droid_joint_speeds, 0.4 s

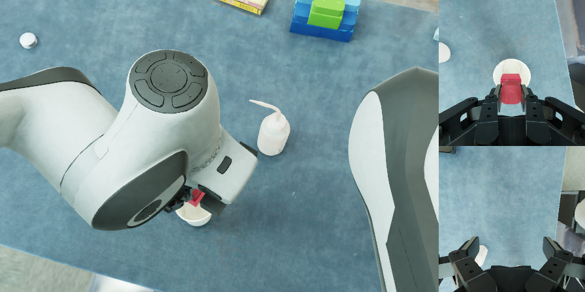R joints -1 -40 -1 -153 -1 113 45, 329 -259 302, -2 -1 -100, -100 1 2, 85. L joints -21 -21 -19 -160 -10 141 33, 290 23 167, 1 0 -100, -94 33 -1, 24. Camera 97 -67 865, 35 9 -93, 24 -97 0

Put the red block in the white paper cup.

[0.00, 0.00, 0.00, 0.00, 0.00, 0.00, 0.00, 0.00, 0.02, 0.14, -0.03, -0.04, 0.02, 0.17, -0.03, 1.00]
